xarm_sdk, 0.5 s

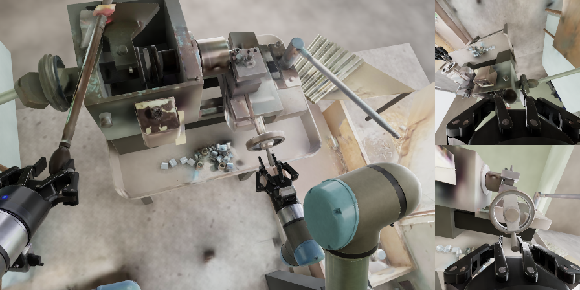R 494 -147 890, 96 -1 -28, 4 -98 19, 38. L 506 364 1228, 66 -24 -71, 33 94 -1, 45. Camera 315 190 1795, 27 -20 -94, -26 -96 13
right.set_servo_cartesian([494.3, -146.8, 890.1, 146.1, -70.6, 34.8])
right.set_gripper_position(365)
left.set_servo_cartesian([506.5, 364.5, 1227.7, -179.4, 44.8, 161.3])
left.set_gripper_position(434)

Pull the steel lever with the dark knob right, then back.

right.set_servo_cartesian([494.8, -116.6, 891.7, 218.7, -68.9, -41.0])
right.set_gripper_position(358)
left.set_servo_cartesian([510.4, 373.5, 1227.5, -180.2, 44.6, 160.2])
left.set_gripper_position(428)
